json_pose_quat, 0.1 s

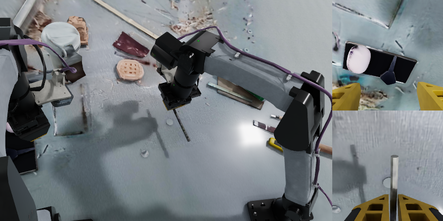R 317 -14 69, -2 -1 -100, 29 -96 1, 5. L 242 347 134, 0 0 -100, -86 -50 0, 55. Camera -26 197 697, 44 -26 -86, -12 -97 23
{"right": {"position": [0.317, -0.014, 0.069], "rotation": [0.006, 0.989, 0.147, -0.011], "gripper": 0.005}, "left": {"position": [0.242, 0.347, 0.134], "rotation": [0.000, 0.867, -0.498, -0.002], "gripper": 0.055}}

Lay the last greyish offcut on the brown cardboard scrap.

{"right": {"position": [0.319, -0.014, 0.077], "rotation": [0.001, 0.989, 0.147, -0.004], "gripper": 0.000}, "left": {"gripper": 0.056}}
